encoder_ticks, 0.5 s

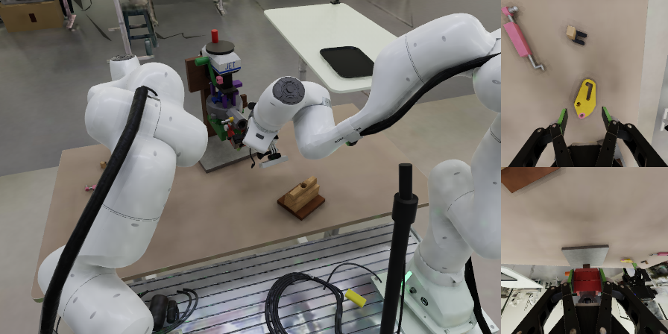R joints 80 -5 -35 -134 -47 152 -107, 442 0 157, 55 13 -82, -21 98 2, 55. L joints -57 38 56 -100 -35 119 -71, 645 309 43, 1 0 -100, 99 -12 1, 74. Camera -397 231 834, 72 -21 -66, -28 -96 0
2953,1994,1655,526,1511,3777,826,55,1405,2479,2686,911,1646,3398,1237,74

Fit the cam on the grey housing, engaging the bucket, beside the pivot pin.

2953,1994,1655,526,1511,3777,826,15,1419,2493,2674,918,1639,3398,1236,74
